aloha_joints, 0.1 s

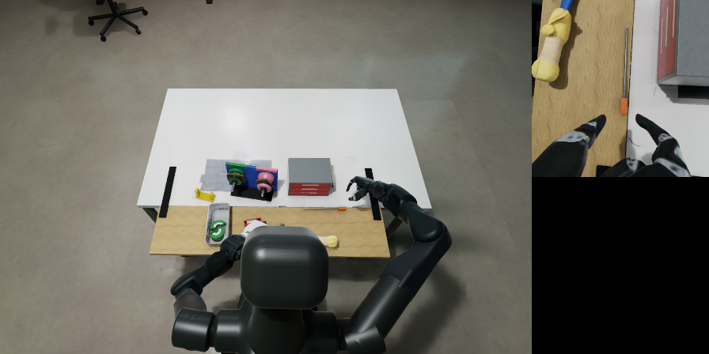R joints -92 -58 118 23 52 2 8, 547 -282 135, -10 38 -92, 99 9 -8, 32, tips 8 89 174, 9 141 188, -5 90 119, -23 94 124, -42 95 121. L joints -31 22 -36 -28 60 26 -60, 368 41 43, -8 -20 -98, 86 -51 3, 50, tips -14 103 166, -14 175 173, 1 110 113, 22 112 112, 38 116 113. Camera -89 12 1257, 53 4 -85, 4 -100 -1
[-0.533, 0.382, -0.630, -0.489, 1.042, 0.446, -1.040, 0.54, -0.014, 0.103, 0.166, -0.014, 0.175, 0.173, 0.001, 0.110, 0.113, 0.022, 0.112, 0.112, 0.038, 0.116, 0.113, -1.609, -1.016, 2.055, 0.396, 0.916, 0.030, 0.132, 0.36, 0.008, 0.089, 0.174, 0.009, 0.141, 0.188, -0.005, 0.090, 0.119, -0.023, 0.094, 0.124, -0.042, 0.095, 0.121]

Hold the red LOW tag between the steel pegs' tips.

[-0.478, 0.315, -0.554, -0.499, 1.087, 0.446, -1.111, 0.60, -0.014, 0.103, 0.166, -0.014, 0.175, 0.173, 0.001, 0.110, 0.113, 0.022, 0.112, 0.112, 0.038, 0.116, 0.113, -1.609, -1.016, 2.055, 0.396, 0.916, 0.030, 0.132, 0.33, 0.008, 0.089, 0.174, 0.009, 0.142, 0.189, -0.005, 0.090, 0.119, -0.023, 0.094, 0.124, -0.042, 0.095, 0.121]
